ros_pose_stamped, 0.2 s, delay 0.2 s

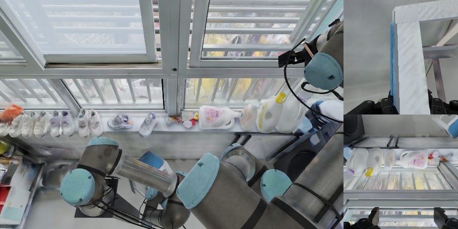R 375 -414 1416, 49 -2 -87, 1 100 -2, 87. L 268 183 361, 75 43 -50, -44 -25 -86, 48. Camera -154 15 1919, 53 1 -85, 0 -100 0
right_pose: {position: {x: 0.3754, y: -0.4139, z: 1.4160}, orientation: {x: 0.005, y: 0.967, z: -0.009, w: 0.255}}
right_gripper: {position: 0.0872}
left_pose: {position: {x: 0.2683, y: 0.1828, z: 0.3609}, orientation: {x: -0.751, y: 0.434, z: -0.250, w: 0.431}}
left_gripper: {position: 0.0479}

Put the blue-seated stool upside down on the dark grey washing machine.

left_pose: {position: {x: 0.2828, y: 0.1899, z: 0.3920}, orientation: {x: -0.792, y: 0.458, z: -0.202, w: 0.349}}
left_gripper: {position: 0.0106}
